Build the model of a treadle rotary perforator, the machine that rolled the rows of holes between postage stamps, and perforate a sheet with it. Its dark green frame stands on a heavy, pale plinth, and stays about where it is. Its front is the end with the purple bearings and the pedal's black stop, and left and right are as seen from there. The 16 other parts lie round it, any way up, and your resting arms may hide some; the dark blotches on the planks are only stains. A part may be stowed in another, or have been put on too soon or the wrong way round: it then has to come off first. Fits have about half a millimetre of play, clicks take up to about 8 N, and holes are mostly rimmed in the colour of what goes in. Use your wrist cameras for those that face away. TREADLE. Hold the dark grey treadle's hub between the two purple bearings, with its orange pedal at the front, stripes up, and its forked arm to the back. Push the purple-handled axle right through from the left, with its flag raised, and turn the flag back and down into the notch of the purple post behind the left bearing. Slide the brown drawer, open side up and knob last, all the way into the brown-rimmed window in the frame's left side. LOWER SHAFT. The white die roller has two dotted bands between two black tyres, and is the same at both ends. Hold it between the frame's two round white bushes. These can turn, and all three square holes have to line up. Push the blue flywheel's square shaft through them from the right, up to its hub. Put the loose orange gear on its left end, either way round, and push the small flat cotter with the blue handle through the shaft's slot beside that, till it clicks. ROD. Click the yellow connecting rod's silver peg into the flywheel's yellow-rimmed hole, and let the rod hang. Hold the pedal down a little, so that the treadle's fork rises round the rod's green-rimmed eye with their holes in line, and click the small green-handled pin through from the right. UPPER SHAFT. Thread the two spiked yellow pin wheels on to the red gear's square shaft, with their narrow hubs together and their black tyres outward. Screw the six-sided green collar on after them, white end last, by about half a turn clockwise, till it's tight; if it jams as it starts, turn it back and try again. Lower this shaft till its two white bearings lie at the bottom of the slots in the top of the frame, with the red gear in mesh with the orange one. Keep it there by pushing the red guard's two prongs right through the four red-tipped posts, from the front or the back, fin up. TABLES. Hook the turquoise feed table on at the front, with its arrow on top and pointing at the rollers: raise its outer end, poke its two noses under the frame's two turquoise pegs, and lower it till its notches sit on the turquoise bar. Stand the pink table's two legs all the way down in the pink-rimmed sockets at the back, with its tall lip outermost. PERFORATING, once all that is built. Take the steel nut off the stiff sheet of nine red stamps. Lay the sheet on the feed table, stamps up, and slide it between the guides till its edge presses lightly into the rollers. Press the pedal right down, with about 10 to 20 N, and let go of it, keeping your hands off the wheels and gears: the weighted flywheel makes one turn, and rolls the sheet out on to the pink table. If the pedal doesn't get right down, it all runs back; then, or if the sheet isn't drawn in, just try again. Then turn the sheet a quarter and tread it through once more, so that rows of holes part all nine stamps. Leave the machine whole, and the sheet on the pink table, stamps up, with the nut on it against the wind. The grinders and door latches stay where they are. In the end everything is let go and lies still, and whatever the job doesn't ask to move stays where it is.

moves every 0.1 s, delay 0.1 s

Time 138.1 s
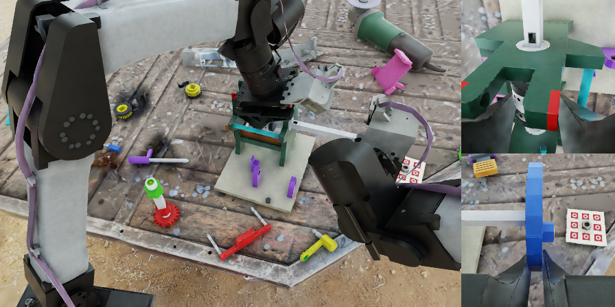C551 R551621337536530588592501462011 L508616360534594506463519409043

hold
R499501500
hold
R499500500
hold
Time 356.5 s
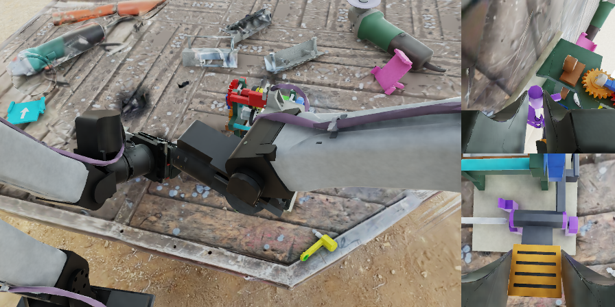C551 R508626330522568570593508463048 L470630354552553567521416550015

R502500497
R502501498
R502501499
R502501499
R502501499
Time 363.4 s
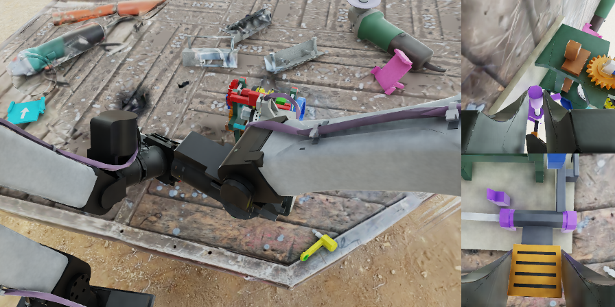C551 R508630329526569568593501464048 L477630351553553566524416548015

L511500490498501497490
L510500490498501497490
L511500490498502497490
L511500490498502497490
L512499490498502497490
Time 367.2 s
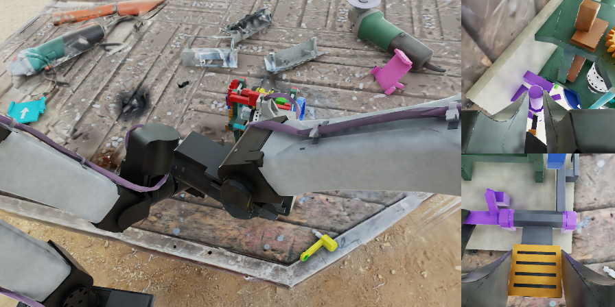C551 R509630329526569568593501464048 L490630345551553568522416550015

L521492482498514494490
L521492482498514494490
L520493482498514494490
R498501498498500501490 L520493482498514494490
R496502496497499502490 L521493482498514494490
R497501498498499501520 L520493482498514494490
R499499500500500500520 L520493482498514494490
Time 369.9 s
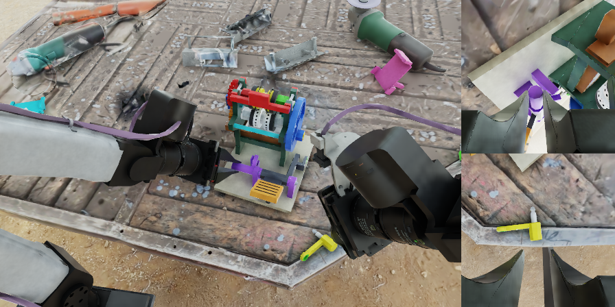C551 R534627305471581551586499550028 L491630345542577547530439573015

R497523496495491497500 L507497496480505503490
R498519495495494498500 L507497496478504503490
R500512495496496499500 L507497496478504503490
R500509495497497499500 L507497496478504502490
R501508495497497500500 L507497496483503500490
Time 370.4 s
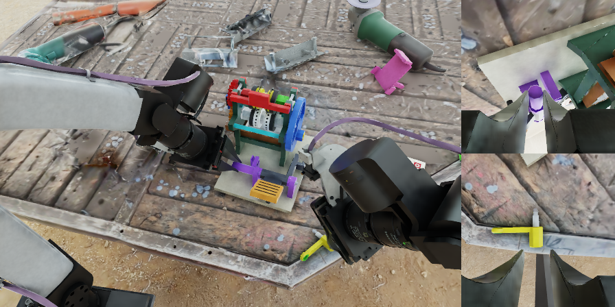C551 R534632305470583547582497557028 L491630345532592523536466587015

R500508495497497500500 L507496496487503498490
R500508494497497500500 L507496496491503497490
R500507495497498500500 L507497496493503496490
R501506495497498500500 L507497496495503495490
R500504497 L507497496495503495490
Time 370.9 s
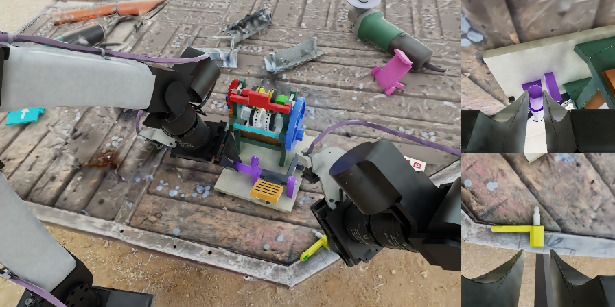C551 R534634304469583546581498558028 L491630345527595513537478590015

R500502498 L507497496495503495490
L507497496496503495490
L507497496496503495490
L506496496497502495490
L507496496497502495490
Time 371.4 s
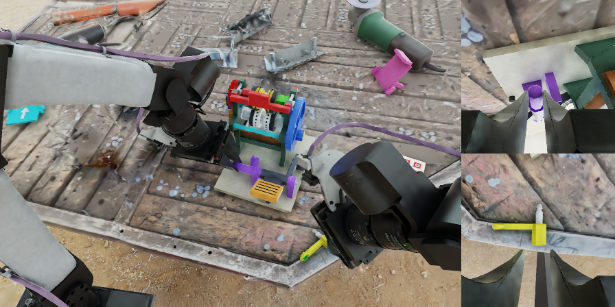C551 R534634304469584544581499559028 L491631345528595510538479590015

L506497496498502496490
L506496496498502496490
L506497496499502497490
L506497496499501497490
L506497496499501497490
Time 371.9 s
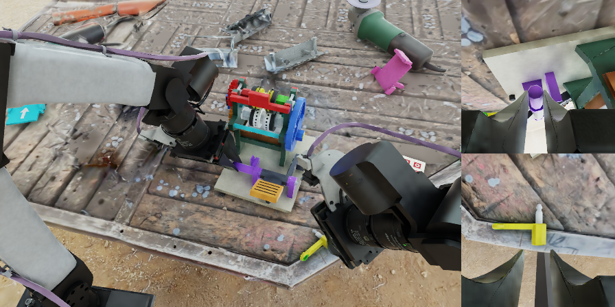C551 R534634304469584544581499559028 L491631345529595509538480590015

L501499500501500500490
L496501503502499503490
L498500502501500501514
L500499500500500500512
R499502501 L497490502503499500510
R498504503 L485489508508497506500
R497508505 L478483507509497508500
R497512506 L476475506509498508500
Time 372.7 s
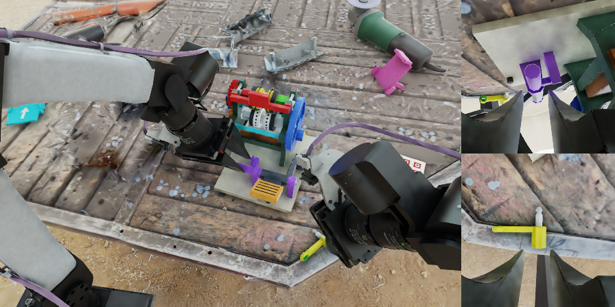C551 R533635305468584545581499559028 L494626343538592505539479590027

R497513505 L476479507508498508500
R498512504500499498500 L476486509508496509500
R498509503 L475503511505494511500
R499506502 L476516512503492513500
R499503501 L476518513503492513500
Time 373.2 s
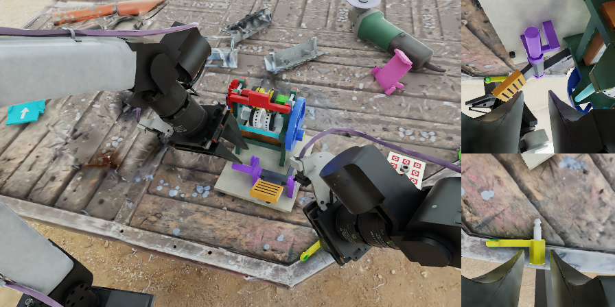C551 R532639307469584545581499559028 L494617340541591504541477588027

L477518513503492513500
L477517513504493513500
L476518513504493513500
L476518513504493513500
L476518513503492513500
L478517511503493513500
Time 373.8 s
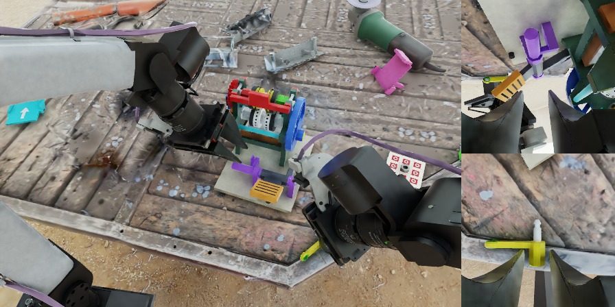C551 R532640307469584544581498559028 L493617341541591504540477589027

L481516509503494513500
L484514508504496511500
L487511506503496509500
L489509504502497507500
L492507502501498505500
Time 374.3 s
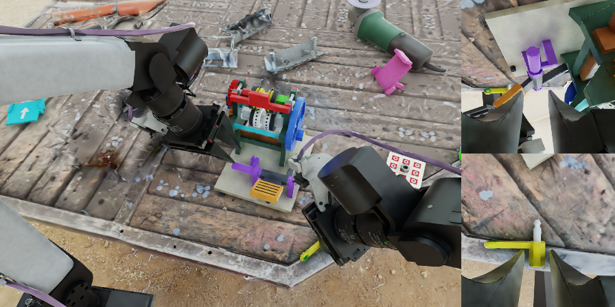C551 R532640307469584544580498559028 L490619343534594508539479590027

L495505501501499503500
L498503500
hold
hold
hold
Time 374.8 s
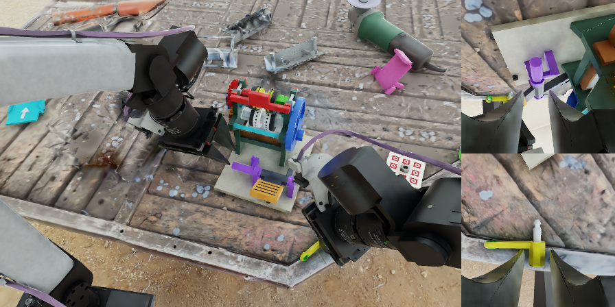C551 R532640307469584544580498559028 L488621344530595509538479590027

hold
R500499500500500500473
R500499500500500500473
R500499500500500500485
R500500500500500500485
R500499500500500500485
R495487504502500503490
R491474508504500505490
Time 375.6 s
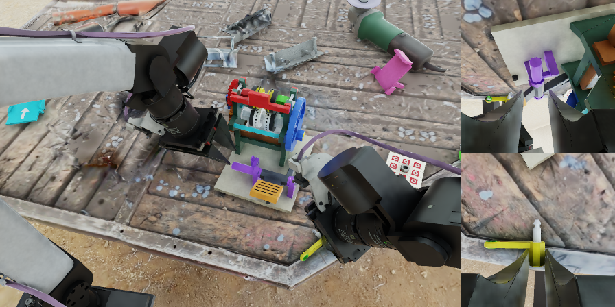C551 R532640307469584544580498559016 L488621344530595509538479590027

R492464510505499505490
R492457513505498505490
R498461521505493502490
R502466530505489500490
R509473541508482499490
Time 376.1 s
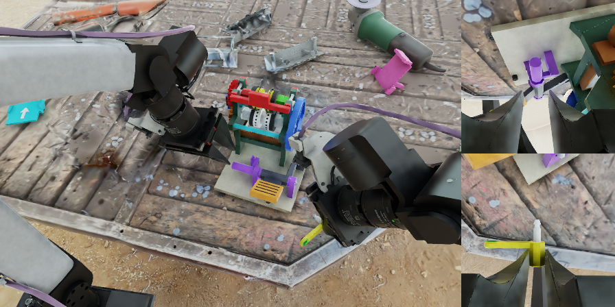C551 R532629311467583546579498561016 L488621344530595509538479590027

R513481546509477498490
R512485551514472497490
R506482556518468498490
R502483557522467497490
R501487556524467497490
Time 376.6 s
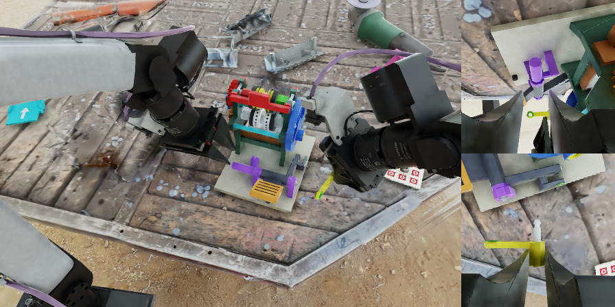C551 R538623333458577549563486576016 L488621344530595509538479590027

R496492543520473497490
R492494531515479497490
R488494518510486497490
R488493512507492498490
R489493506504494500490
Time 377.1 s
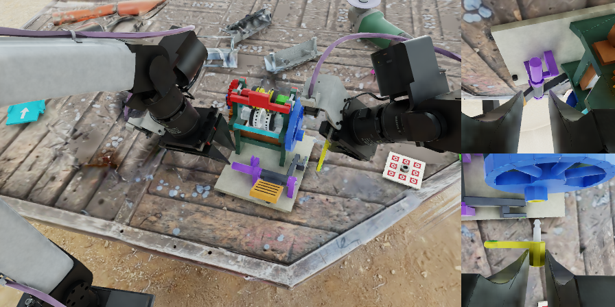C551 R538623348448569551541468585016 L488621344530595509538479590027

R488492502502495502490
R489493501502496503490
R490493501501496503490
R491494501501497502490
R492495501501497502490
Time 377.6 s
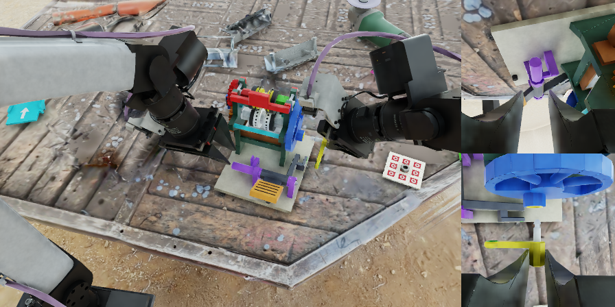C551 R537622348447568551539466586016 L488621344530595509538479590027

R493495501
R492495501
R493495501
R495496501
R498498501
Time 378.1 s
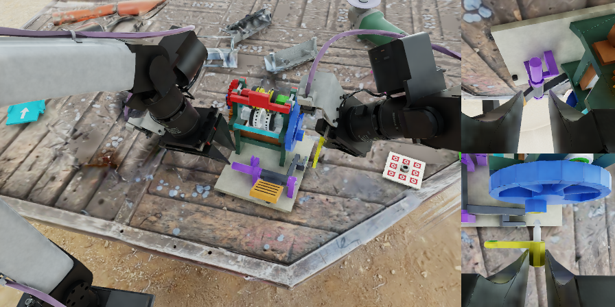C551 R535621349445567550537466586016 L488621344530595509538479590027

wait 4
R500500500
R499500499
hold
R498500500499500499490
hold
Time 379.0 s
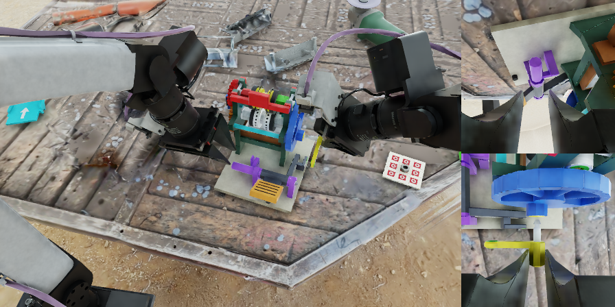C551 R534621349444566550537466587016 L488621344530595509538479590027

hold
R501502499
R501503499
R500502500
hold
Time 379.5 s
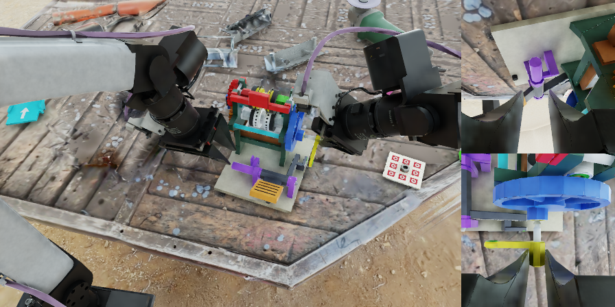C551 R534621349444567549536466587016 L488621344530595509538479590027

hold
R500500501
hold
R499500501
hold
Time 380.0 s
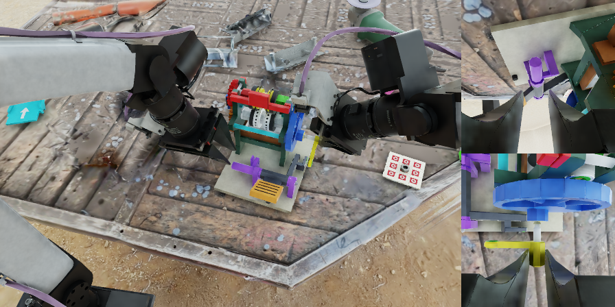C551 R533621349445567549536466587016 L488621344530595509538479590027

R499500501
hold
R498501500
R498500500
R498500501
R498500501
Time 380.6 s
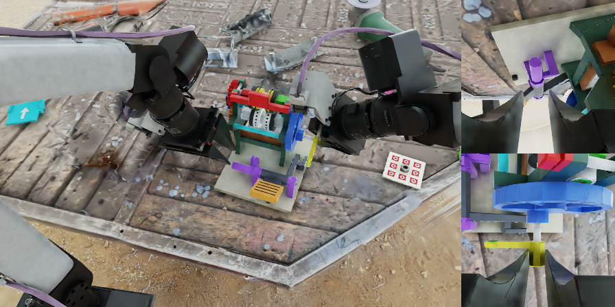C551 R533621349445567549535466587016 L488621344530595509538479590027

R498500501
hold
R498499501
R497499501
R496499501
R494498501500500502490
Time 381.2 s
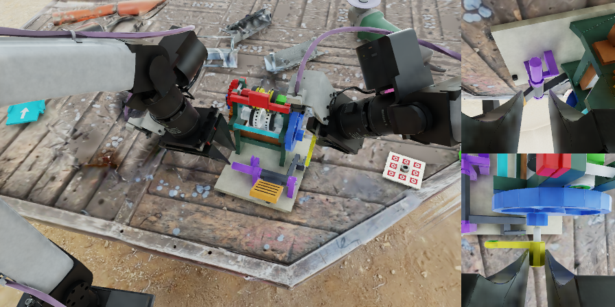C551 R532621350445568549535466587016 L488621344530595509538479590027

R493497500500499503490
R491496500501499503490
R489495501501498504490
R490495501501498504490
R490494501501498504490
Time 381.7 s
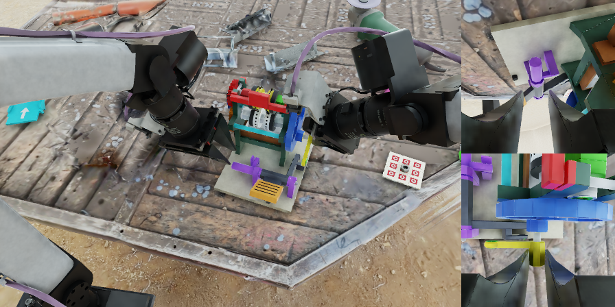C551 R530621350444567549535465587016 L488621344530595509538479590027

R488493501501497504490
R488492500501497504490
R487492501501497504490
R486492502501497505490
R486492502501498505490
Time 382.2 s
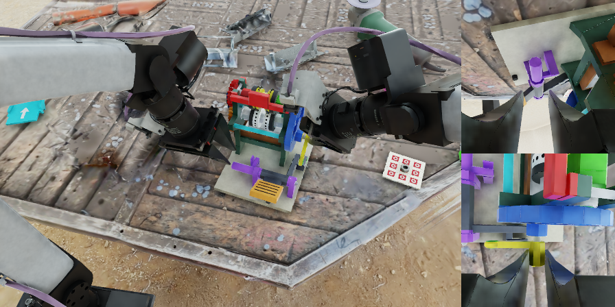C551 R529621350444567549534465587016 L488621344530595509538479590027

R485491502501498505490
R482491502501497505490
R483491501501497505490
R483490501501496505490
R480488499502495506490
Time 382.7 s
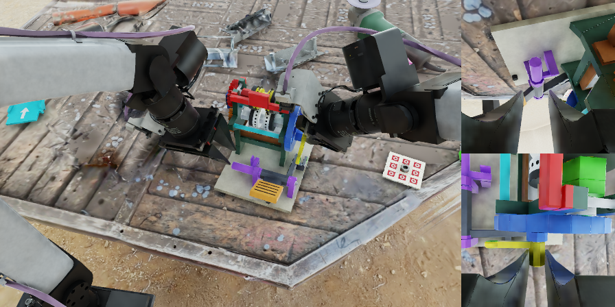C551 R528621351444567549535465587016 L488621344530595509538479590027

R480487499502494506490
R477486498502493507490
R474484497502492509490
R474484497502491509490
R472482497502490509490
R469480496503489510490
R469480496503489510490
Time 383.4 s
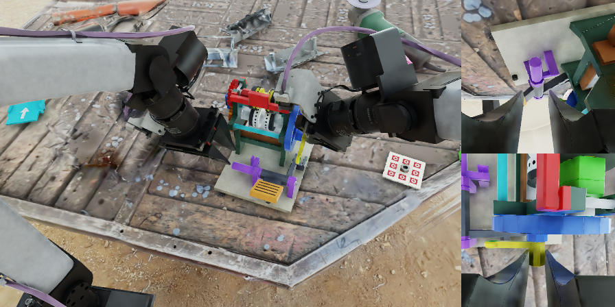C551 R528621351445567550536465587017 L488621344530595509538479590027

R467479496503488511490
R464477495503487512490
R463476495504487512490
R463476495504487512490
R463476495504487512490
R463476495504487512490
R463476495504487512490
R463476495504487512490
R463476495504487512490
R463476495504487512490
R463476495504487512490
R463476495503487512490
R490498494499496504490
R517519493495504495490
R507509497498502498514
R496498501501499501512
R504497494500499500510
R513497488500499499500
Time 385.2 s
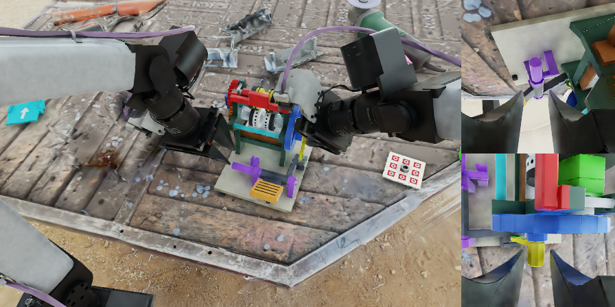C551 R528621351446568550536465587028 L488621344530595509538479590027

R519490484500500499500
R523482481502501501500
R537483483502511502506
R548490485501519503507
R558499489500529505509
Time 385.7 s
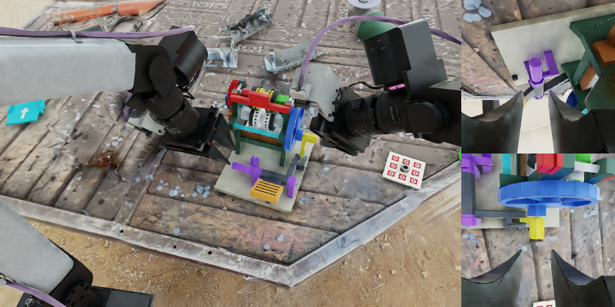C551 R535615347448567553540464584032 L488621344530595509538479590027

R564505492501536508505
R567510492502540510507
R568514490501542511505
R568518489501542512508
R568521489503542513506
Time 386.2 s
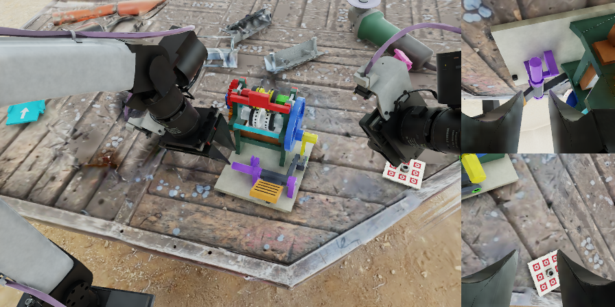C551 R559615345470559575575466557044 L488621344530595509538479590027

R568525488504541514505
R567528486504541514500
R564537484503540514500
R563544482503539514500
R555548481503535515500
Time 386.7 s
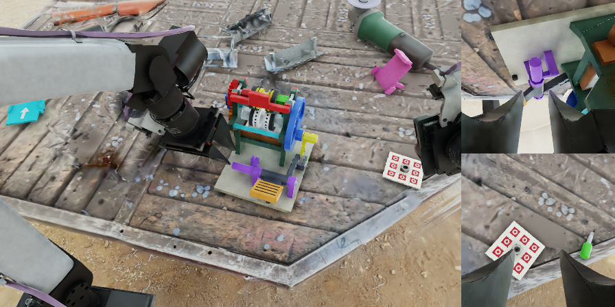C551 R584622344503547588597476509049 L488621344530595509538479590027

R547548480503531516500
R540539483504526514500
R537534485503524513500
R529521496503517509500
R522510506503512506500
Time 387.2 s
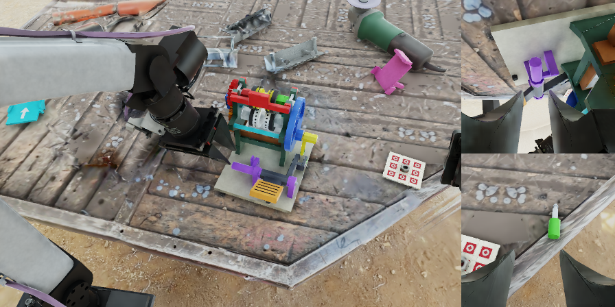C551 R601635344527541587596492473049 L488621344530595509538479590027

R515503508503507503500
R513498508504505502500
R510499502502504501500
R508500498501504501500
R506499498501503501500
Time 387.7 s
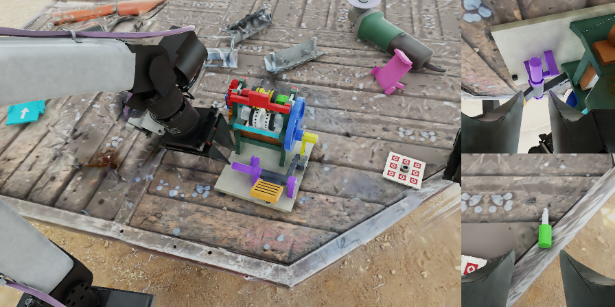C551 R604637347531540586595496468049 L488621344530595509538479590027

R506499497501503501500
R506499497501503501500
R506499497501503501500
R505499497501503501500
R504499498
R502499498
hold
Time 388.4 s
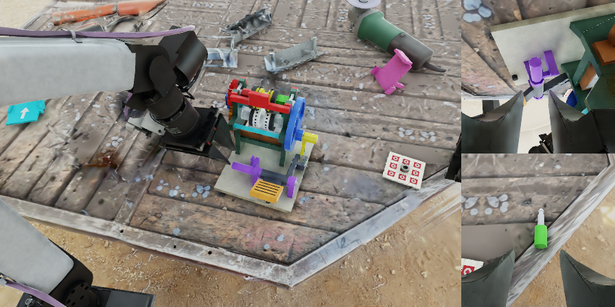C551 R606637346533540586594497466049 L488621344530595509538479590027

hold
hold
R501501501
R502502503
R502506509500498500500
R501510515499496501500
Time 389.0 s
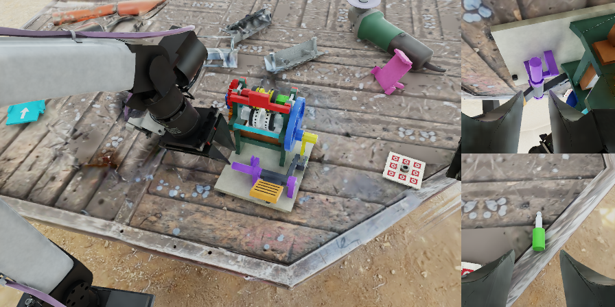C551 R607636347534539586594497465049 L488621344530595509538479590027

R501511518499496501500
R501508518500496500500
R500506514500496500500
R499505510499497500500
R501503506499499499500
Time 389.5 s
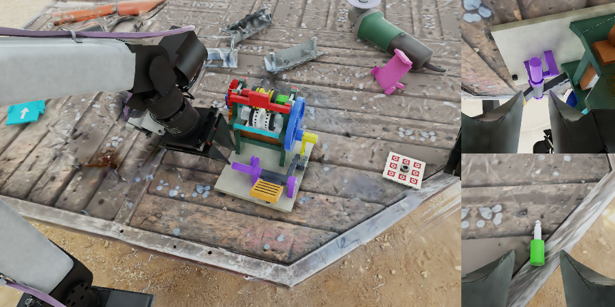C551 R608640351533539586594498465049 L488621344530595509538479590027

R503501504499500499500
R502503503
R501502503
R501503503
R501503503
R501503503
R500503503
R500502502
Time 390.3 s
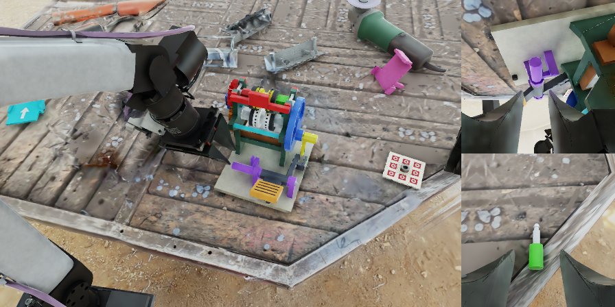C551 R609639352534539586593498464049 L488621344530595509538479590027

R499502501
R499502501
hold
hold
hold
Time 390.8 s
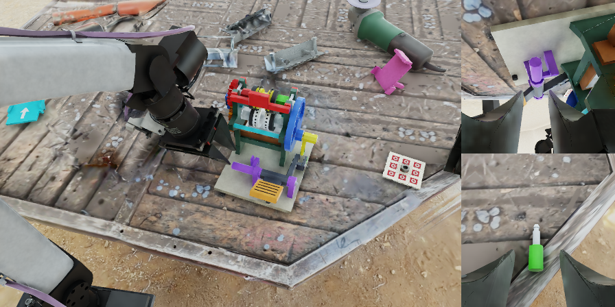C551 R609640353533540586594497465049 L488621344530595509538479590027

hold
R499499500500500499460
R500500500500500500460
R499500500500500500469
R499499500500500500486
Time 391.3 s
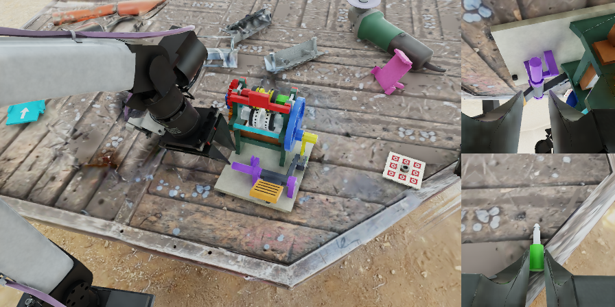C551 R609640352533540586594497465015 L488621344530595509538479590027

R499500500500500500486
R500499500500500500486
R500491501501500500490 L503498495500502505485
R500483501503500499490 L507497491500504509485
R492475502503495499490 L518484487501508515479
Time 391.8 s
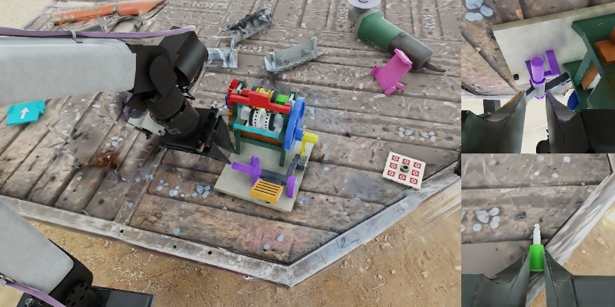C551 R609640352533540585594497465015 L488621342528596507540481590016

R484468504503491498490 L528473489503510518488
R473464504503483496490 L532478487506512522500
R463462505503476495490 L531490483509513526500
R452474497501469497490 L523503484510512525500
R444486489499464498490 L519509490511510522500
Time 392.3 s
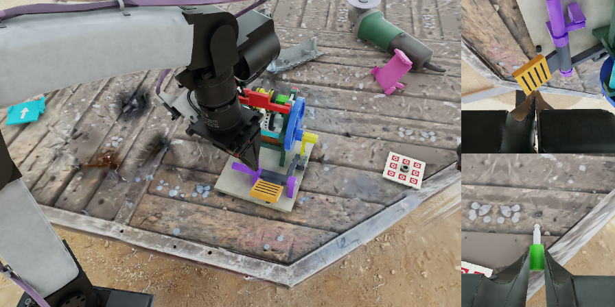C551 R603632351522543588598494479015 L501613330503600504562495578000

R438483494503459496490 L507515499509505516500
R434477500506455495490 L500520504507501511500
R431487498505453496490 L496517506505499507500
R430496495505453497490 L495514505503499506500
R430495496509453497490 L495512503501499505500
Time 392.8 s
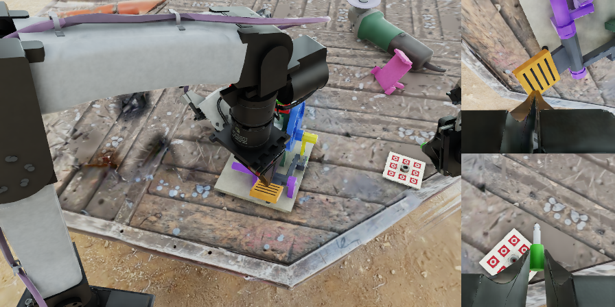C551 R582628349479543588596491527015 L504616326489599511569500573000

R430497494510453497490 L496511502501499505500
R431498493513453499490 L497510502501499504500
R431498492515454500490 L497510502501500504500
R433503489514456502490 L497510502501500504500
R435506487513457503490 L497509501500500504500
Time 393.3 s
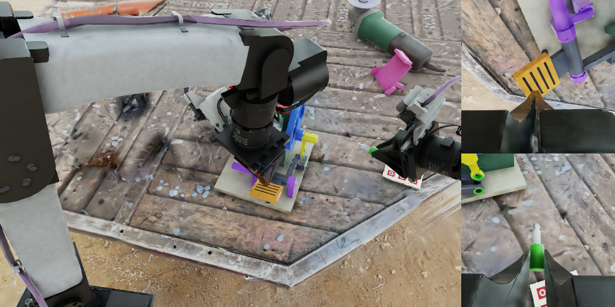C551 R557630348435535568567484572015 L504617327487599512569500573000

R446504489511466504490 L498505501
R455501491509473504490 L499502500
R471499495506485502490
R483499500504493501490
R491499500502497500490
